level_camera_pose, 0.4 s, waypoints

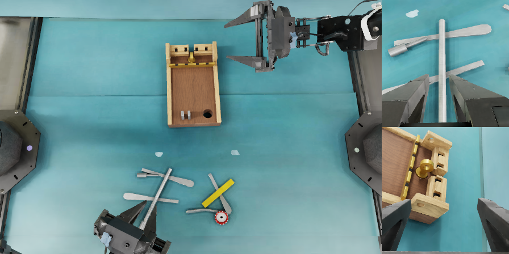R 92 587 386, -92 37 12, -9 -50 86, 60. L -95 645 5, 34 57 74, 91 1 -42, 18. Camera 685, 0 96 28, 100 0 0
R523647346408537512491450586060 L476661251534557574591501458018

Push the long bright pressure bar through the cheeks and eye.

R526651347403524503498479598060 L476661251535557574591500458017
